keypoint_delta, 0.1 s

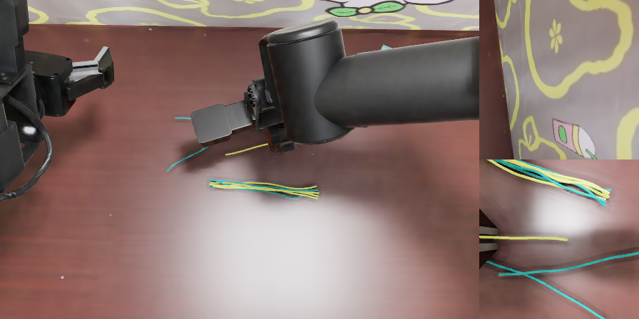R 65 828 271, 0 100 1, -28 -1 96, 10. L -215 624 330, 13 58 80, 99 0 -16, 107. Camera 842, 1 96 27, 100 -1 0

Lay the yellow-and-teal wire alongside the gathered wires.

R500501499498500508504500490
